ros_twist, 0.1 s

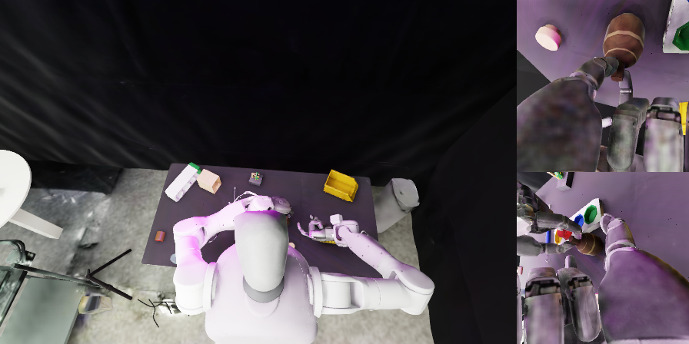R 352 -201 125, 81 52 -26, 54 -84 -2, 61, tips -52 -61 200, -50 -135 201, -25 -78 97, -4 -80 91, 14 -84 82. L 374 -110 71, -16 -22 -96, 69 -72 5, 9, tips -38 93 188, -39 112 191, -22 83 95, -3 85 90, 15 90 78. Camera -93 -1 1357, 50 3 -87, 4 -100 -1

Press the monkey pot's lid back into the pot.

right_twist: {linear: {x: 0.000, y: 0.000, z: 0.000}, angular: {x: 0.00, y: 0.00, z: 0.00}}
right_gripper: {position: 0.064}
right_thumb: {thumb_x: 0.000, thumb_y: 0.000, thumb_z: 0.000}
right_index: {index_x: 0.000, index_y: 0.000, index_z: 0.000}
right_middle: {middle_x: 0.000, middle_y: 0.000, middle_z: 0.000}
right_ring: {ring_x: 0.000, ring_y: 0.000, ring_z: 0.000}
right_little: {little_x: 0.000, little_y: 0.000, little_z: 0.000}
left_twist: {linear: {x: 0.000, y: 0.000, z: 0.000}, angular: {x: 0.00, y: 0.00, z: 0.00}}
left_gripper: {position: 0.030}
left_thumb: {thumb_x: -0.006, thumb_y: -0.010, thumb_z: 0.006}
left_index: {index_x: 0.000, index_y: 0.000, index_z: 0.000}
left_middle: {middle_x: 0.000, middle_y: 0.000, middle_z: 0.000}
left_ring: {ring_x: 0.000, ring_y: 0.000, ring_z: 0.000}
left_little: {little_x: 0.000, little_y: 0.000, little_z: 0.000}
